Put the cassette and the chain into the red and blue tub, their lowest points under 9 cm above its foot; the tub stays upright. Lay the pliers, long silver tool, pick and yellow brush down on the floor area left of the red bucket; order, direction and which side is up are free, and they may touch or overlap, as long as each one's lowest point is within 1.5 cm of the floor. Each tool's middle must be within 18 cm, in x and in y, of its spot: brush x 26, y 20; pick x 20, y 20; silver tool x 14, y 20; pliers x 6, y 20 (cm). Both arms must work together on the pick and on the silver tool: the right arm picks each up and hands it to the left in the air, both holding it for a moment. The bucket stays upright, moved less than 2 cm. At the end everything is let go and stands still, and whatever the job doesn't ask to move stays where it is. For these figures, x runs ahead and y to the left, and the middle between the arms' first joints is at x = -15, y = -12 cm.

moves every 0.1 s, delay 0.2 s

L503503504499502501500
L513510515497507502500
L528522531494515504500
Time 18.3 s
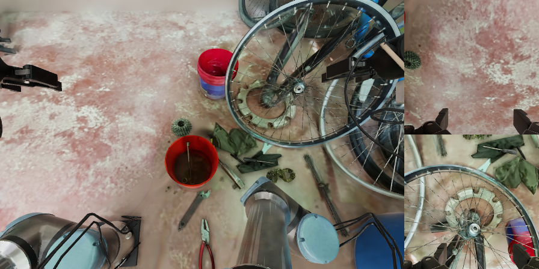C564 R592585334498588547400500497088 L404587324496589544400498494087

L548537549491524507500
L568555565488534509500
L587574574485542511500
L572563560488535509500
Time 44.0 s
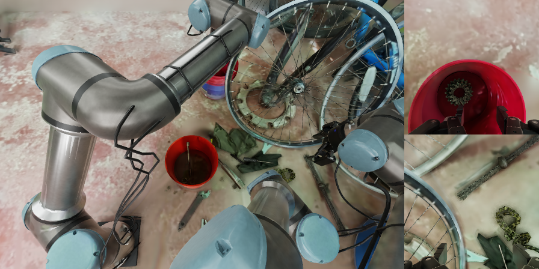C564 R605652307493599511463508408088 L520637417497598517506483598048

R488547468495471503500
R488542471496474503500
R489536474496477503500
R490530478497481503500
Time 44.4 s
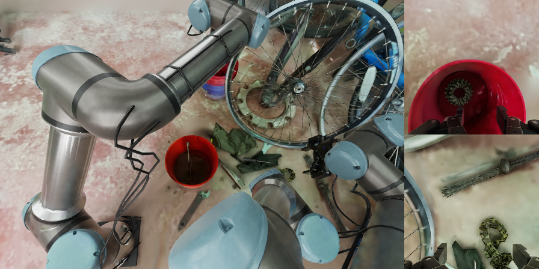C564 R603664299490599504487503401088 L520637417497598517506483598048

R491524482498485503500
R493517487498489502500
R496511492499493501500
R498506495499496501500
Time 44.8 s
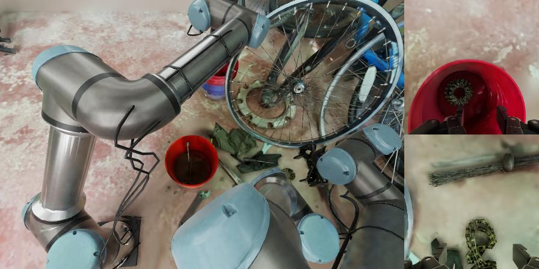C564 R600671293487599500503501400088 L520637417497598517506483598048

R499504498
R500502499
hold
hold
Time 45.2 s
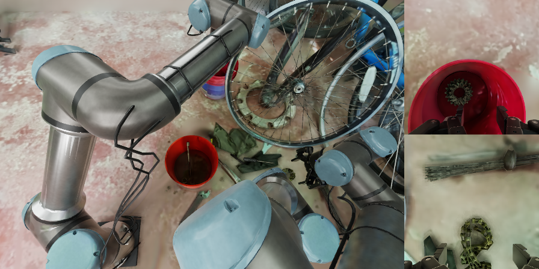C564 R600673292486599499506500400088 L520637417497598517506483598048

hold
hold
hold
R499502500500499500490
R498505501500498500490
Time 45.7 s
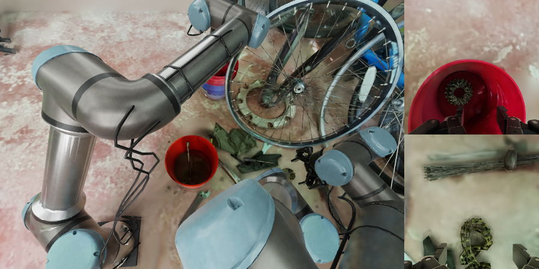C564 R600673292486599499506500400088 L520637417497598518506483598048

R497510501500495500490
R496514502500493500490
R496518502500492500500
R496520502500492500500
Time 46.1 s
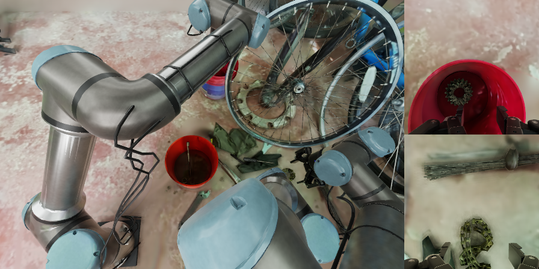C564 R600674293486599498508500400078 L520636417497598518506483598048

R496521502500494500500
R496521501500496500500
R496520500
R496519500
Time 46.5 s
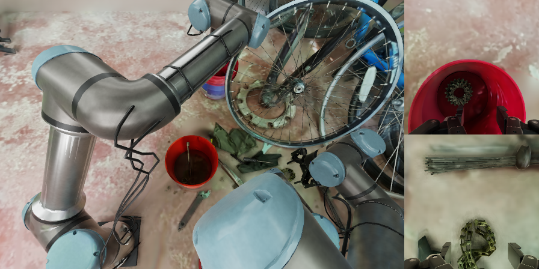C564 R599679293486599498514500401078 L520636417497598518506483598048

R497517500
R497515500
R498512500
R498509500
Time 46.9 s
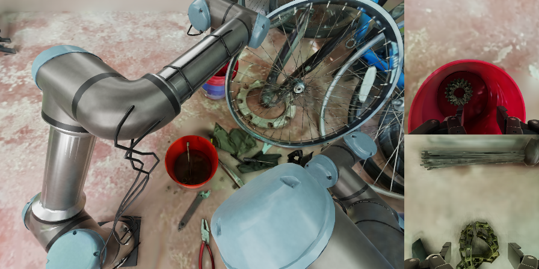C564 R598684293486599497515500401078 L520636417497598518506483598048

R499506500
R499504500
hold
hold
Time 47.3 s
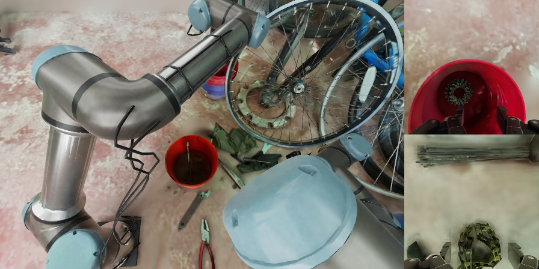C564 R598686293486599497515500401078 L520636417497598518506483598048

R500500500501500500460
R500500500501500500460
R500499500501500500460
hold
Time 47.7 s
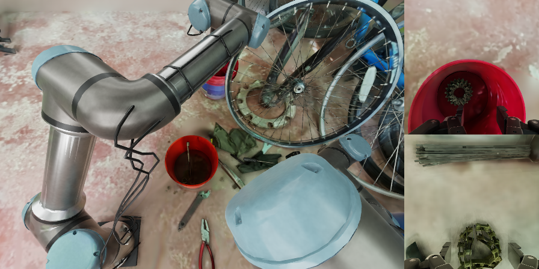C564 R598686293486599497515500401078 L520636417497598518506483598048

R500499500500500500460
R500500500500500500460
R500500500500500500463
R500500500500500500463
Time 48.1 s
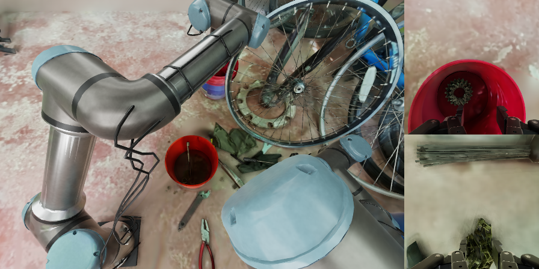C564 R598686293486599498515500401038 L520636417497598518506483598048

R500500500500500500464
R500500500500500500464
R500497500499500500464
R500494500
R500488500
R500483500
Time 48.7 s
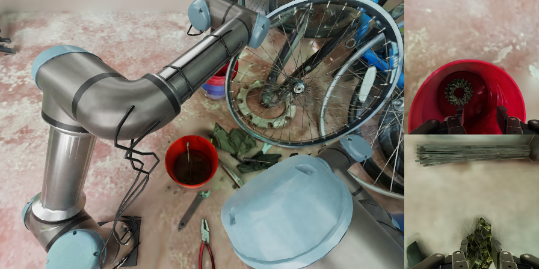C564 R597686293486599498515500401036 L520636417497598518506483598048

R500479500
R499477500
R499476500
R498475499
